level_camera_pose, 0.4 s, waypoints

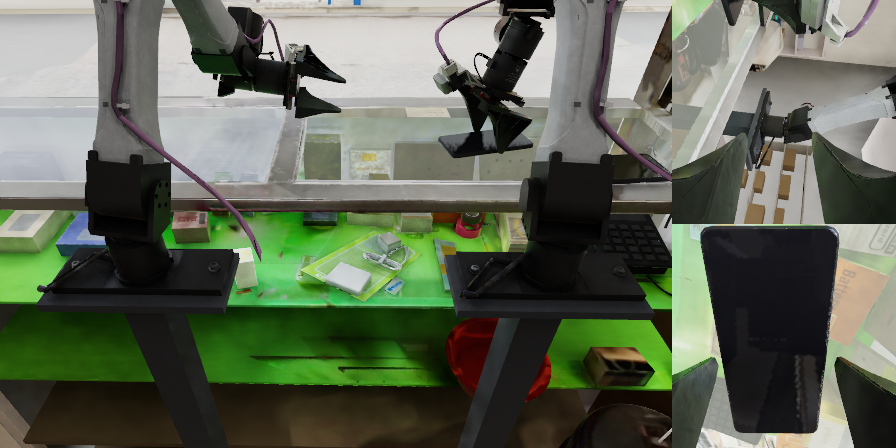R 280 406 777, -34 94 -10, -23 2 97, 87. L -2 312 754, 99 15 -2, 15 -99 2, 48. Camera 661, -1 62 78, 100 1 0
R570601444466594490477502597087 L499578438599515498515401502048

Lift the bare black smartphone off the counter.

R570601444466594490477502597047
